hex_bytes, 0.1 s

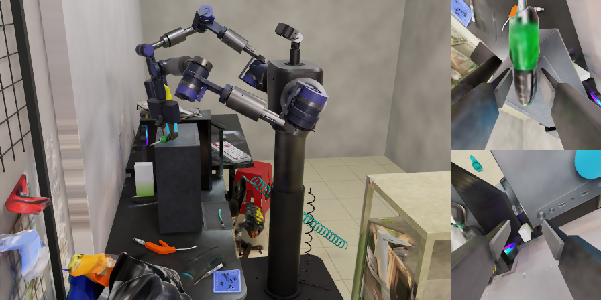R -329 556 2137, 17 99 2, -40 8 -91, 44. L -251 590 1800, 12 98 17, -83 0 56, 36. Camera 1091, 0 34 94, 100 0 0

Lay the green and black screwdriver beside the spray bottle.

8008008008008008007F46AB87784D7C280674AFFF
